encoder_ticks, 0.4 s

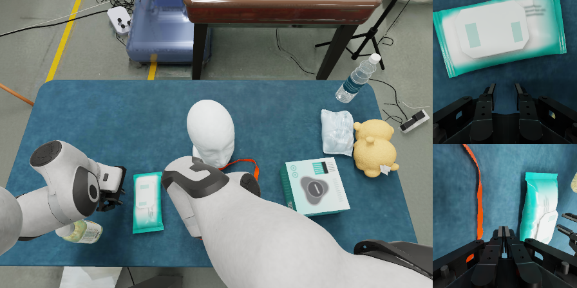R joints 33 17 10 -140 98 160 73, 358 108 59, 5 56 -82, -20 81 54, 1. L joints 32 5 -19 -157 -11 155 70, 358 319 50, -8 -13 -99, -100 3 8, 26. Camera 214 -10 864, 39 2 -92, 5 -100 0
2427,2238,2160,456,3167,3872,2875,1,2410,2101,1827,259,1924,3815,2839,26

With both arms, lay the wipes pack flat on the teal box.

2432,2307,2167,523,3247,3852,2795,0,2412,2114,1828,236,1887,3851,2794,26
